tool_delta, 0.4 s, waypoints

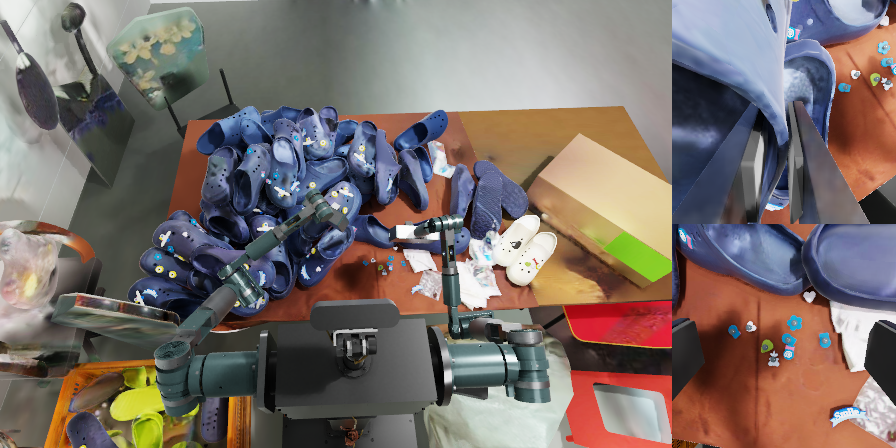R 230 1271 696, -20 92 33, 98 19 5, 80. L -25 1218 739, 19 95 24, 81 -1 -59, 9. Camera 1459, -1 86 52, 100 1 0

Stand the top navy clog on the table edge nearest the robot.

R502501498500500500499 L418609474491497515491
